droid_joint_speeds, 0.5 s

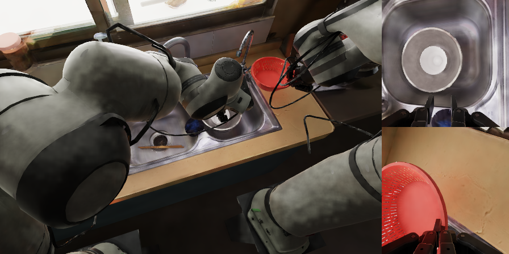R joints 9 -3 -41 -151 46 160 -12, 417 -545 305, 39 8 -92, -82 -43 -38, 3. L joints -45 27 -10 -114 24 154 19, 400 -236 265, 22 -14 -97, -97 4 -23, 28. Camera 2 3 978, 45 -14 -88, -29 -96 0

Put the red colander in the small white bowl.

[0.03, -0.08, 0.05, -0.08, -0.11, -0.06, -0.21, 1.00, 0.06, -0.32, -0.03, -0.31, -0.10, -0.02, -0.06, 0.22]
